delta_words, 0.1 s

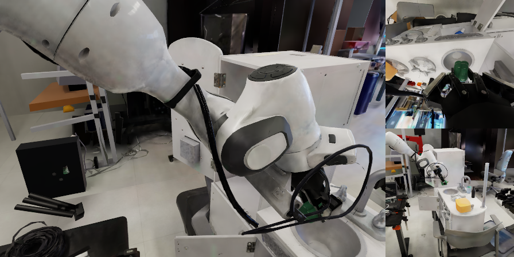R 268 369 368, 44 89 11, -33 5 94, 44. Camera 733, 0 43 90, 100 0 0

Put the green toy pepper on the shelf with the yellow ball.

R left 75 up 49 near 15 tipaway 3 cw 1 tipright 4 close 40
